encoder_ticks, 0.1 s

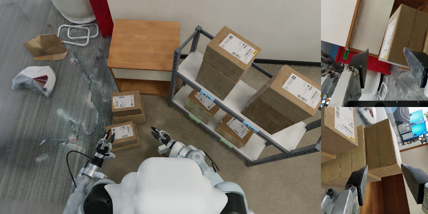R joints -82 64 0 110 -65 16 -7, 346 68 298, 59 78 -23, 36 0 93, 47. L joints 119 -59 -42 -108 50 -28 -27, 316 290 340, 94 -35 -4, -16 -32 -94, 47. Camera 46 26 1519, 34 0 -94, 3 -100 1
1113,2771,2045,3300,1313,2229,1974,47,3397,1375,1568,825,2621,1732,1737,47

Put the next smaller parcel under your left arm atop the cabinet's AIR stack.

1141,2802,1989,3208,1225,2255,2062,47,3411,1344,1569,897,2720,1779,1670,46
